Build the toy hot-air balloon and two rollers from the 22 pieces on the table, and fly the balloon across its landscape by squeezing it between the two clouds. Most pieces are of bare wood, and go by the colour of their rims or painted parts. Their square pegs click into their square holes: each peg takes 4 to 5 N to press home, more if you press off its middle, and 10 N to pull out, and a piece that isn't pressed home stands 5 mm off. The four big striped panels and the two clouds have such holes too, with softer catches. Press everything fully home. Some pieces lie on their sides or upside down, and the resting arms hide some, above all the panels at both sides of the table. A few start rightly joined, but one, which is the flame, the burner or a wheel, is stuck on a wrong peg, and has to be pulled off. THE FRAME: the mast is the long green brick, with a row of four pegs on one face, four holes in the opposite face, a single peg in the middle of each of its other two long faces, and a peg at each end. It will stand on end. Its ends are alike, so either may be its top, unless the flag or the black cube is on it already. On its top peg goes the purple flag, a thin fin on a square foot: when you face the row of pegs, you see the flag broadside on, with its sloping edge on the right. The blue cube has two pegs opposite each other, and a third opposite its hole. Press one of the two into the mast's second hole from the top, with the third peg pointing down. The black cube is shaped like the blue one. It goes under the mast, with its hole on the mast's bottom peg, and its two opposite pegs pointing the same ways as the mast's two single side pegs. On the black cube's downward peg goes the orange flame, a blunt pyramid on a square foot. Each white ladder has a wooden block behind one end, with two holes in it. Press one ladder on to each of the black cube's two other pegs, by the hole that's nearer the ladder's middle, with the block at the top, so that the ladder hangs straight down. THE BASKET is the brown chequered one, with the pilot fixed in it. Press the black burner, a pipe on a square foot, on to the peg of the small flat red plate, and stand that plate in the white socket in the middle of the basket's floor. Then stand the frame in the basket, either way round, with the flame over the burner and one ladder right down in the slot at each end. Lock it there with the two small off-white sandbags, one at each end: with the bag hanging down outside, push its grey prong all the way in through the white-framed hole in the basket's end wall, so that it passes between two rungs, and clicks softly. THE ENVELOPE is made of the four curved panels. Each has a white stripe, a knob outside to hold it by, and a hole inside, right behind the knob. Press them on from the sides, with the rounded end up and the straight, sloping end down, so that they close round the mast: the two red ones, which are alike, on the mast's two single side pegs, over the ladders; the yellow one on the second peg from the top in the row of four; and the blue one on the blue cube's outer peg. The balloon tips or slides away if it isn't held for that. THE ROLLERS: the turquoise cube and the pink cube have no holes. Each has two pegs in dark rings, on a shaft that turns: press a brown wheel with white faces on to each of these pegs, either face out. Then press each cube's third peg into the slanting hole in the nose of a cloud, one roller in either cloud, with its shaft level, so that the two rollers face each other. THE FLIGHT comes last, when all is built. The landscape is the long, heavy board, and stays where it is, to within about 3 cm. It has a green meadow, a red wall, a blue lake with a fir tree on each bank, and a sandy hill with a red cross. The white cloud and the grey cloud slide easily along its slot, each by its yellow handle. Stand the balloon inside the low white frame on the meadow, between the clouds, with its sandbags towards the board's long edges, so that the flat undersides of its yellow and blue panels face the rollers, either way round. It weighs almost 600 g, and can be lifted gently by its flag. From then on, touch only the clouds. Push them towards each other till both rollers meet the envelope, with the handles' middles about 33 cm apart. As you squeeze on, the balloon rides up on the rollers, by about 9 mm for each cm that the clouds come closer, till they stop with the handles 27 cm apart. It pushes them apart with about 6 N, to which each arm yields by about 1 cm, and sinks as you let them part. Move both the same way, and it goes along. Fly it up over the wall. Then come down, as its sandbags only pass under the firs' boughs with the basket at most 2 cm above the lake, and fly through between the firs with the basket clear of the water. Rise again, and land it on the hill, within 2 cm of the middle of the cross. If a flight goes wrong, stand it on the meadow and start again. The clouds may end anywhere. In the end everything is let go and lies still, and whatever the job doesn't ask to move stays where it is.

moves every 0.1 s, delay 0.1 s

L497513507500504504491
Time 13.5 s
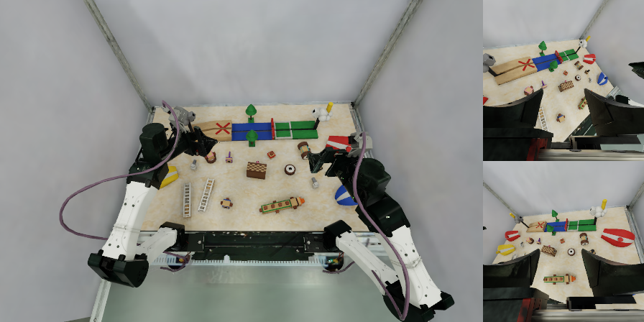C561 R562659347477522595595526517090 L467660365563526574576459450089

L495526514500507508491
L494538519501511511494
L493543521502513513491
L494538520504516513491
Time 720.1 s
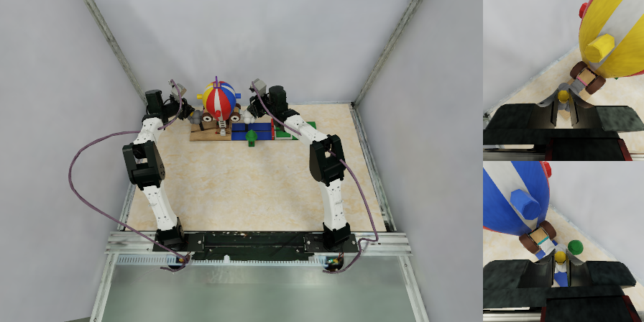C561 R504697435434533567570496571020 L439698436566530569573497432020

R509499500 L491500498
R511499500 L492499498
R513499500 L491500498
R515499500 L488500498
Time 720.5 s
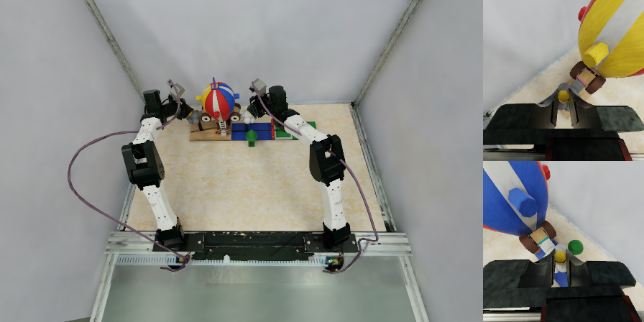C561 R504697435434533567570496571020 L438698436566530569572497431020

R516499500 L486499498
R518499500 L484500498
R520499500 L483500498
R522500500 L482500498
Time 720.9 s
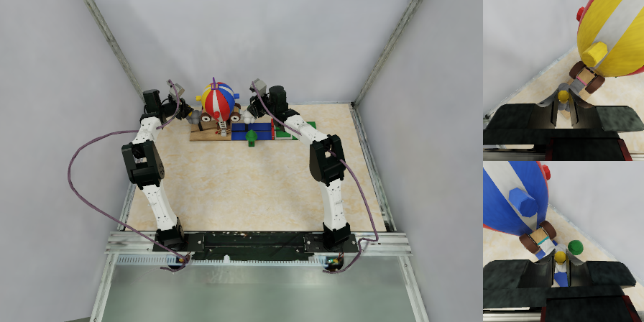C561 R504697435433533566569496572020 L438698436568529567571497429020

R523499500 L480500498
R525500500 L478500498
R525500500499503499500 L479500498
R525500500499503499500 L480500498
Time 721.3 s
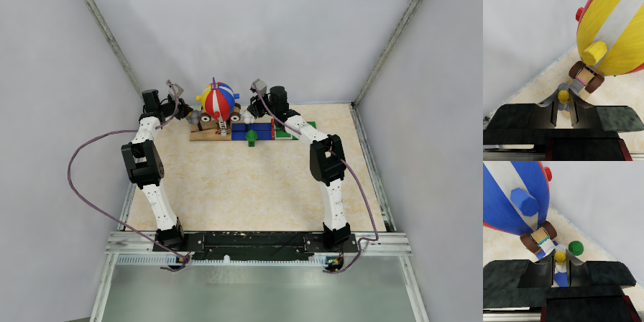C561 R504697435431531566568496573020 L437698436569529566570497428020

R524500500498503499500 L482500498
R524500500498504499500 L483500498
R524500500498504499500 L484500498
R524500500498504499500 L488500498
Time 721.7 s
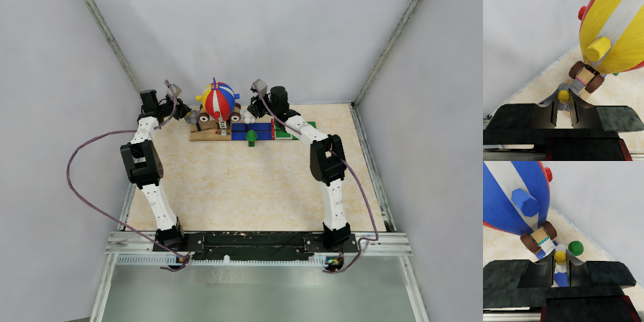C561 R504697435431531566568496573020 L434698436569528567570498429020

R524500500498504499500 L492500498
R524500501498504499500 L494500498
R524500500498504499500 L494500498
R522500500498504499500 L494500498
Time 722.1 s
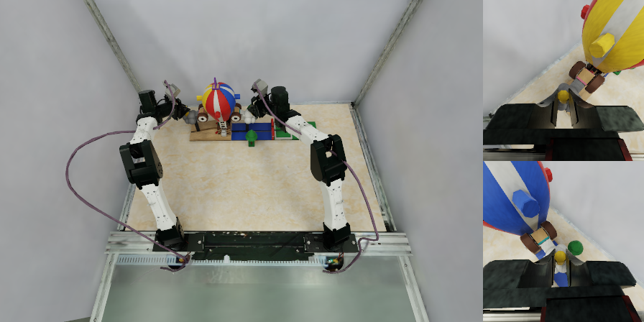C561 R505697435431531566568496573020 L434698436568528567570498429020

R519500501498504498500 L495500498
R517500501498504498500 L497500498
R517500501498504498500 L498500498
R517500500498504499500
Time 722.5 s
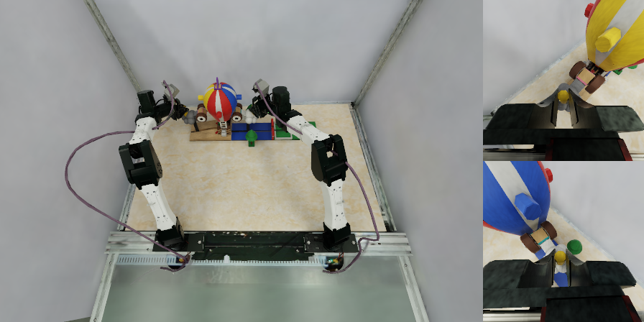C561 R506697435431531566568496573020 L432698436568528568571498430020

R517500500498504499500 L500500498
R517500500498504499500 L501500498
R517500501498504498500 L501500498
R517500501498504498500 L501500498
R517500501498503498500 L501500498
R517500501498504499500 L501500498
R517500500498504499500 L501500498
R517500501498504498500 L501500498
R517500501498504498540 L501500498499500500540
R517500501498504498540 L501500498499500500540
R519499503499505498530 L501498500500500501530
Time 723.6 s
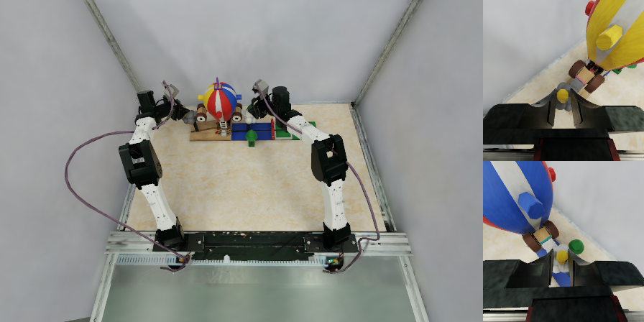C561 R503698432427533560563499577058 L432699435568531567571495430058

R527495513502510498500 L500494503503500501500
R529494515502511498500 L500492505505500502500
R527494516502511498500 L500490506506500502500
R527494517502511499500 L500489506507500502500
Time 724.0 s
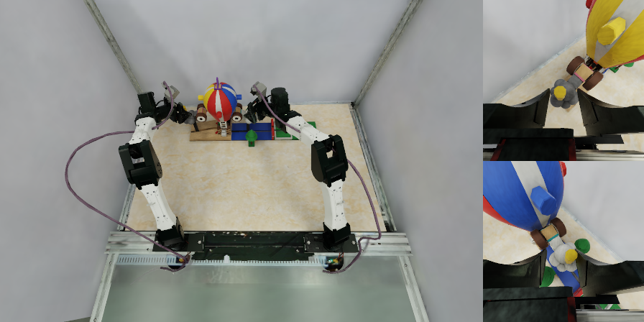C561 R503699431427533559562499578060 L432701434568532566572493431059

R527494517502511499500 L500489506507500502500
R527494517502511499500 L500489506507500502500
R527494517502511499500 L500489506507500502500
R527494517502511499500 L501488506507501502500
R523494515502510499500 L501488506507501502500
R521494515503510498500 L501489506507501502500
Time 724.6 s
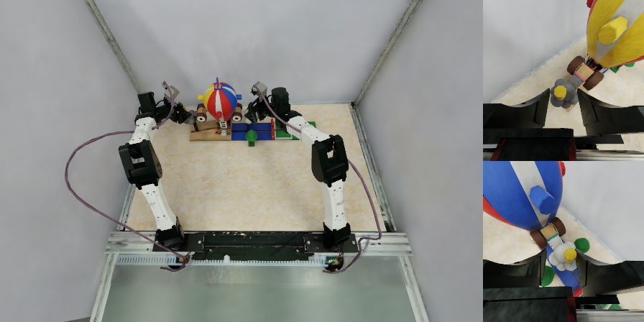C561 R505698432427533560564499577060 L432701434567533566572492431059

R515496512503508498500 L501488506507501502500
R508499508502506498500 L501488506507501502500
R507501507502506499500 L501488506507501502500
R506501507502505499500 L501488507507501502500
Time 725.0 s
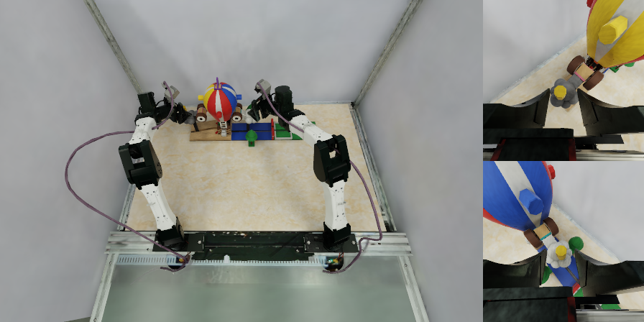C561 R508697433429533563566499575060 L432701434567533566572492431059

R506501507502505499500 L501488507507501502500
R505497509503505499500 L501488507507501502500
R504497508503505499500 L501488507507501502500
R505497509503505499500 L501488507507501502500
R505497509503505499500 L501488507507501502500
R505497509503505499500 L501488506507501502500
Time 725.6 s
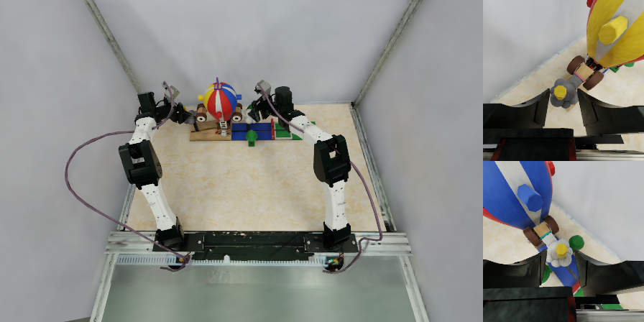C561 R508698432430534563566499575060 L432700434567532566572493431059

R504497508503505499500 L501490505506501501500
R505497509503505499500 L501493503504500501500
R504497508503504499500 L502495502503500500500
R504497507502504499500 L502496501
